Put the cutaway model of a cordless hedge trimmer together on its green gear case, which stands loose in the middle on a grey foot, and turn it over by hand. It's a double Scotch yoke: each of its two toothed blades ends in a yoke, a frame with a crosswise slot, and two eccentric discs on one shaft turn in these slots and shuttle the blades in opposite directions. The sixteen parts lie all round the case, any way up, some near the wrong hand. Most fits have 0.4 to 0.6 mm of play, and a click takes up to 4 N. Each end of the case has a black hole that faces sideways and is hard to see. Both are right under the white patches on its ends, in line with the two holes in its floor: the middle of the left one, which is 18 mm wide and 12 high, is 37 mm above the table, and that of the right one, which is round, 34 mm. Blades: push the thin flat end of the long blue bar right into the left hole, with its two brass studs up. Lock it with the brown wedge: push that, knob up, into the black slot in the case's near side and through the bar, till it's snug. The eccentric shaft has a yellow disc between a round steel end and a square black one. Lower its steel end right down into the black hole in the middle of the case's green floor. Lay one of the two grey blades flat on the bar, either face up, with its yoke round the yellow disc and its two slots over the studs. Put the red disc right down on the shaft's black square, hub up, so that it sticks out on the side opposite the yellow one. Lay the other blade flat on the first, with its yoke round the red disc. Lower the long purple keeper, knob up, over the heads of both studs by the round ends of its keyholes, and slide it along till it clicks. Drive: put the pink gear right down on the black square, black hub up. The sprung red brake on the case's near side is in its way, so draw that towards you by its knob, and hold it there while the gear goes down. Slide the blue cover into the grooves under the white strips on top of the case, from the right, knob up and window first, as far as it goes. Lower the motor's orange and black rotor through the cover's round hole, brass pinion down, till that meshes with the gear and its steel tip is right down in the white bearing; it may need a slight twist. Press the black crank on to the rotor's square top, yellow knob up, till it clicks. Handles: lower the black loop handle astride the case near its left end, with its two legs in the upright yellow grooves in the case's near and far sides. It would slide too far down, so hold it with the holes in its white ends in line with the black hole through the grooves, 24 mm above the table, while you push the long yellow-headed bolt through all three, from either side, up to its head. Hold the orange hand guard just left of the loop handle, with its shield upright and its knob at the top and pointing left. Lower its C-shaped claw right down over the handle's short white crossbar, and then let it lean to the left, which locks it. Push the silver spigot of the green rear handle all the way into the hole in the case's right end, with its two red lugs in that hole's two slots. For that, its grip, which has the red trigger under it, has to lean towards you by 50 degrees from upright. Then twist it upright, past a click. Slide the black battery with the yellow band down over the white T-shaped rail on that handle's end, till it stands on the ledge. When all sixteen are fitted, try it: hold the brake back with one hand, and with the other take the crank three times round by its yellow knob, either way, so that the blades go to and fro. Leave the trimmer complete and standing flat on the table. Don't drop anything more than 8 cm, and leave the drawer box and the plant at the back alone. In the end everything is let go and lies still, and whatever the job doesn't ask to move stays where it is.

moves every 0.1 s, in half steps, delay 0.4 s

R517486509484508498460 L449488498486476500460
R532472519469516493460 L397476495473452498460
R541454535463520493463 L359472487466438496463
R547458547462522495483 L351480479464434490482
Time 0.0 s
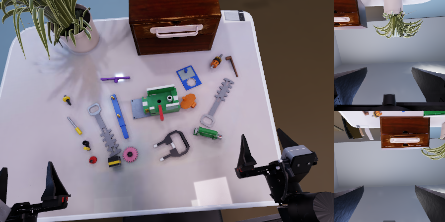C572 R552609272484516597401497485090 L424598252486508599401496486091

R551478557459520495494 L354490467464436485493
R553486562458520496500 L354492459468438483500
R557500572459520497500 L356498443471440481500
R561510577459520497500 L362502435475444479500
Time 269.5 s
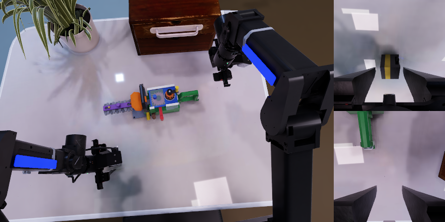C572 R543653340501600509486491599044 L445683257538592508477501597056

L497508503
L496504504
L496504504
L494504503
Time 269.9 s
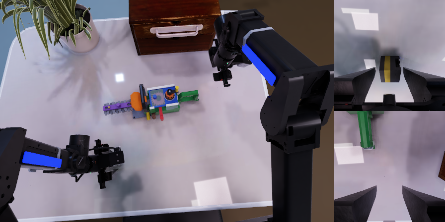C572 R543653340501600509486491599044 L446686257539592508477501597056

L494504503
L496504501
hold
hold
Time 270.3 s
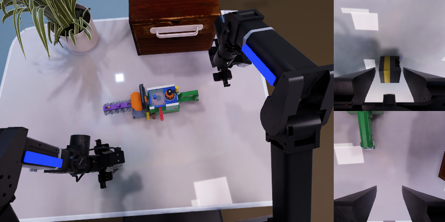C572 R543653340501600509486491599044 L446686257538592509477501597056

hold
hold
hold
L500500500499502499468
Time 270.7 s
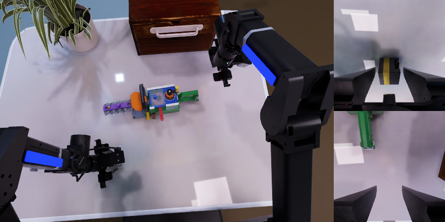C572 R543653340501600509486491599044 L446687257537592509476500597056

L500500500499502499468
R487508474484518518500 L500478497499500499480
R472514447469538534500 L502456496499500499490
R465510425455554545500 L520438533504496496489
R461502421448562547500 L538432566510494493489
R460490425443566545500 L562424595516490488490
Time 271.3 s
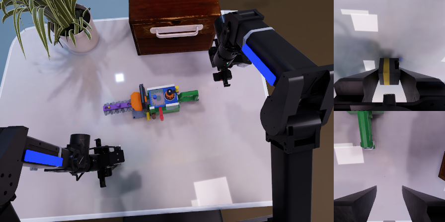C572 R543653340500600509488491599044 L445686257537592509476501597036

R458482427441566542500 L577416606517488484490
R461472435438566539500 L587408602516488479490
R462464442435564536500 L591402593513488476490
R465454454431564535500 L601404586514490474490
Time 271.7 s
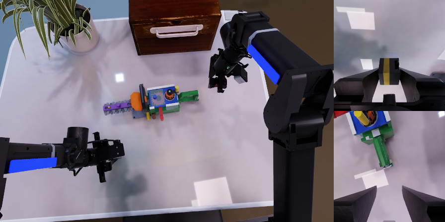C572 R537655328474596488518517597044 L449676265538591514475496597036

R466452458428564532500 L606408584512490472490
R457464463437554526500 L622436583512490466490
R447476467447546522500 L635458585512492464490
R461484479468528516500 L644486574510494461490
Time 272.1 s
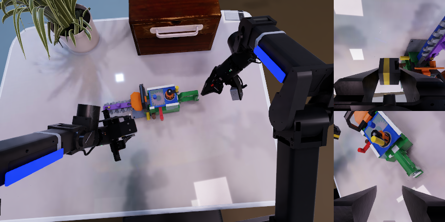C572 R531652317446580472544554572044 L465660284547585526468489594036

R479484495487514510500 L648492567510496458490
R496484501494506505500 L650492551510498458490
R497486500496504504500 L646488538507500458490
R497486497496504504500 L591486524505500470490
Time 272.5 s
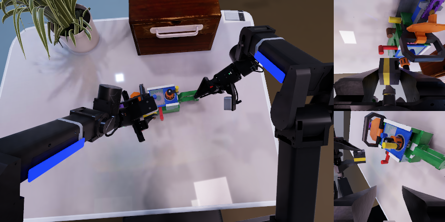C572 R523649309426559467550581531044 L490651301561571535460489591036

R497488497494504503500 L538484514503498486490
R499490499 L505486514503498494490
R499492499 L500488514504498496490
R500494500 L502488511
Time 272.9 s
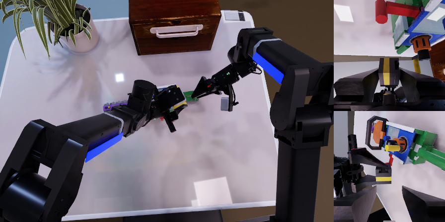C572 R522649309425558468550581530044 L512653306574556537459495591036

L504490507
L504492504
L503496503
L503496503
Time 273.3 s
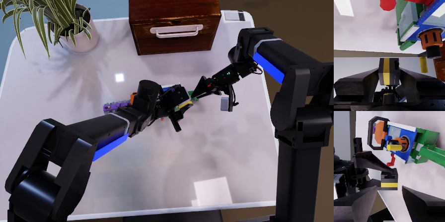C572 R522647309424557468550582528044 L515652307576553537458496591036

hold
hold
hold
hold
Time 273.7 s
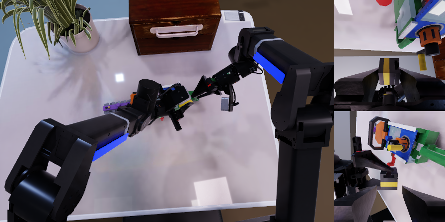C572 R522647309424557468550582528044 L515651308576552538458495591036

R489508497
R479512492
R475516491
R482512495
R489510497
R489510497
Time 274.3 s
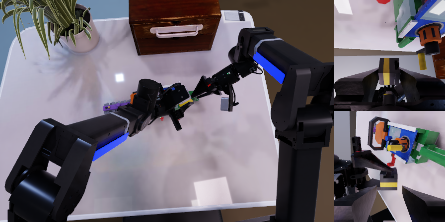C572 R521648308424557468550582527044 L515651308576552538458495591036

R486512494
R483512494
R485512495
R489510497
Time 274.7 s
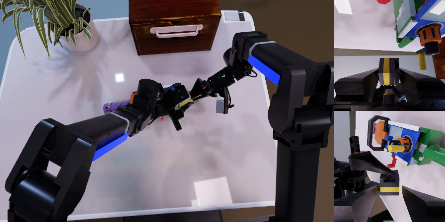C572 R519650307424557468550582527044 L515651308576552538458495591036

R493506498
R496504498
R496502498
R496502498
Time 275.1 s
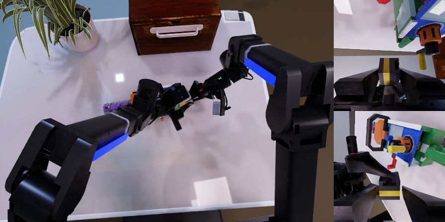C572 R516651306424557468550582527044 L515651308576552538458495591036

hold
R499500499500500500478
R500500500500500500478
R500500500500500500487
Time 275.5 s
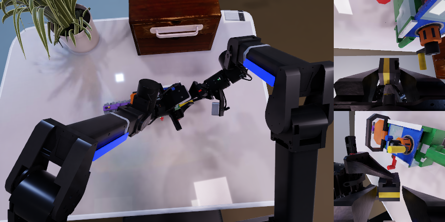C572 R516652306424557468550582528044 L515651308576552538458495591036

R500500500500500500489
R500500500500500500489
R500500500500500500489
hold
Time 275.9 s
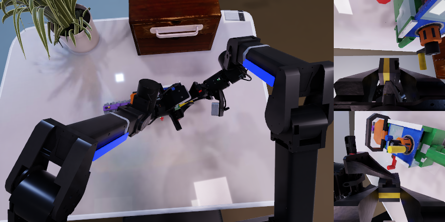C572 R516652306424557468550582528034 L515651308576552538458495591036

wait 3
L500500500500500500517
L500500500500500500517
R510498507523478492490 L485490492500500500513
R519498512546458482490 L469480485
R533498518562440472490 L437468494500494503500
R540496522567434467490 L412460509500490503500
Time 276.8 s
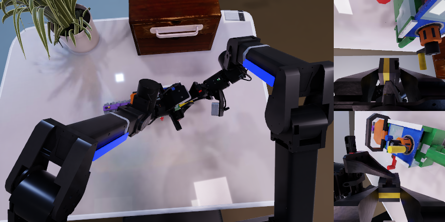C572 R516652306424557468550582528034 L515651308576552538458495591044

R549506531566428465490 L384466532497480506500
R551518540565426464490 L368474547494474508500
R557544548559424461490 L360478547491472511500
R558558555558422456490 L359476542491470511500
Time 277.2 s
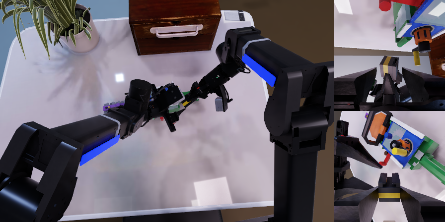C572 R520651310443576469545560566034 L506646307575553540455496589052

R556560560551426455490 L357472535491470511500
R553560560542430455490 L356470528491470511500
R538558544528450465490 L354470517491468511500
R523556530519468477490 L353470510493468510500
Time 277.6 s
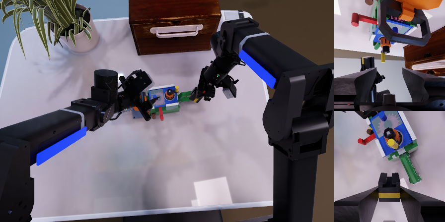C572 R527654318469593480521527594034 L483641315566558549442498581052

R512536519510484488490 L351474503491468508500
R511528514507492490490 L349478497488468508500
R511528514507496490490 L349492497488466508500
R511530514506498492490 L350506498488464508500
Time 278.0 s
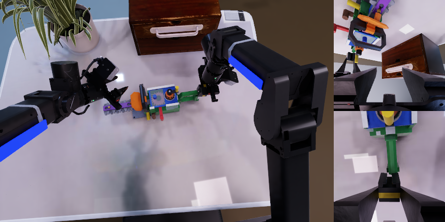C572 R533662326494600495489505599034 L456636320551563558426498568052

R511530514506498492490 L352524497488464508500
R511528514506498492490 L352536494487464507500
R511528514506498492490 L352538486487464507500
R511528514506498492490 L355534480489464505500
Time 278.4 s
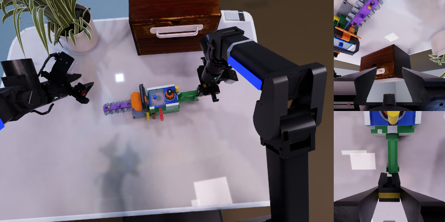C572 R533662326496600496485504599034 L424632321533569564412498548052

R511530514506498492490 L355534472487464504500
R511530514506498492490 L357534465487462504500
R511528514506498492490 L364534458489464502500
R511528514507498493490 L371530454489466502500
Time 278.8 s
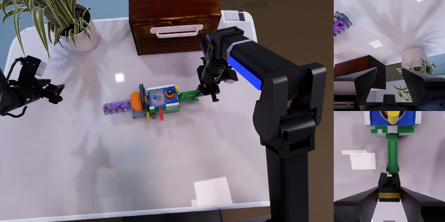C572 R533662326496600495484504599034 L396639319516575565404497527052

R511530514507498493490 L425520469493480501500
R511530514507498493490 L471508486496492501500
R511528514506498492490
R511528514506498492490 L504502502
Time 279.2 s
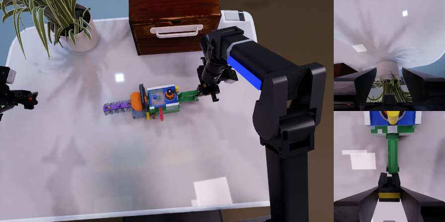C572 R533662326496600495484504599034 L371645312500579561400496505052

R511530514506498492490
R511530514506498492490
R511528514506498492490
R511528514506498492490
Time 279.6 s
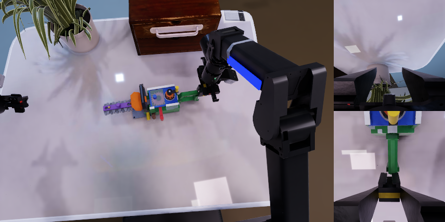C572 R533662326496600495484504599034 L367645311498580560400496502052

R511530514507498493490
R511530514506498492490
R511532514506498492490
R511532514506498492490
R511532514507498490490
R511532514507498490490
R511532514507498490490
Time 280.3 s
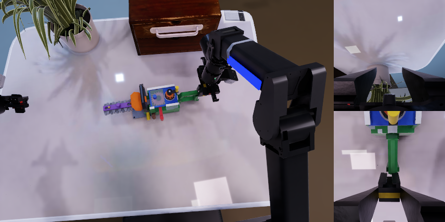C572 R533662327496600495484504599034 L367646310498580560400496502052

R511532514507498493490
R511532514507498493490
R511532514506498492490
R511532514506498492490
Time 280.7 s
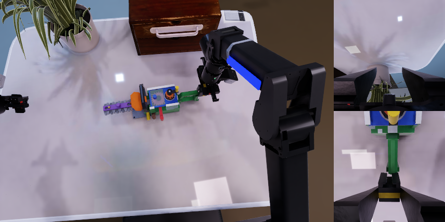C572 R533662327496600495484504599034 L367646310497580560400496502052

R511532514506498492490
R511532514506498492490
R511532514506498492490
R512532513506498492490
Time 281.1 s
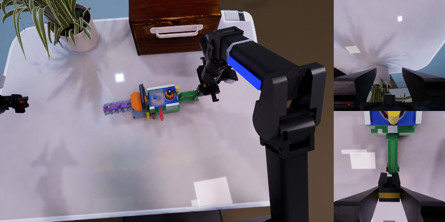C572 R533662327496600495484504599034 L367646310497580560400496502052

R512532513506498492490
R511532514506498492490
R511532514506498492490
R512532513506498492490
R512532513506498492490
R511532514507498493490
R511532514507498493490
R511532514506498492490
R511532514506498492490
R512532513506498492490
R512532513506498492490
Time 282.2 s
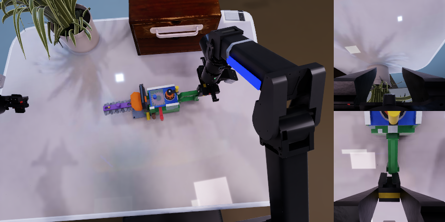C572 R533662327496600495484504599034 L367646310497580560400496502052

R511532514506498492490
R511532514506498492490
R512532513506498492490
R512532513506498492490
R511532514507498493490
R508534514506498492490
R504534513506498492490
R501536513506498492490
R498538513506498492490
R500540511506500495490
R501542513504500496490
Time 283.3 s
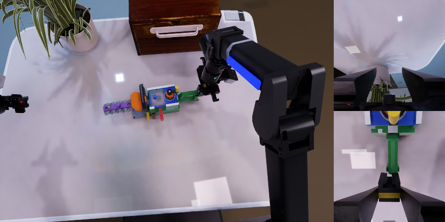C572 R533662327497600495483504599034 L367646310497580560400496502052

R500546514506500497490
R500548514506500497490
R500550514506500497490
R500552514506500497490
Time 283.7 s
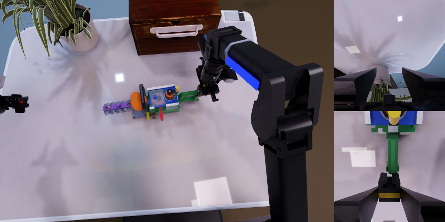C572 R533662327498600495483504598034 L367646310497580560400496502052

R500554514506498497490
R500558514506498497490
R500500500500500500490
hold
R501510499
R501510499
R501514501
R503518503
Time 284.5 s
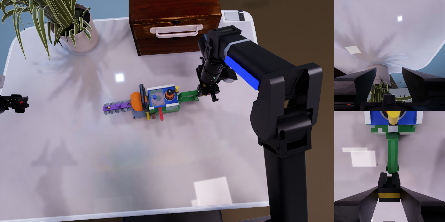C572 R533662327498600495484505599034 L367646310497580560400496502052

R504520504501498499490
R505524506
R505526506502498496490
R504530507503498494490
R505532509504498496490
R507536510506496495490
R508538512506496495490
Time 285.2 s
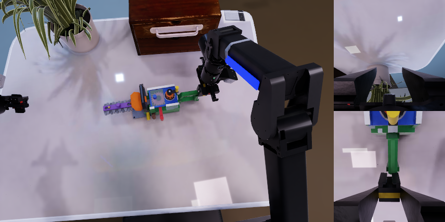C572 R533662327498600495484505599034 L367646310497580560400496502052

R500500500500500500490
hold
R501506499
R501506501
R501510501
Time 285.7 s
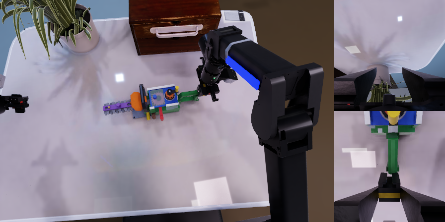C572 R533662327498600495484504599034 L367646310497580560400496502052

R503514503501498499490
R507516504503498494490
R508520506503498494490
R510524507504496493490
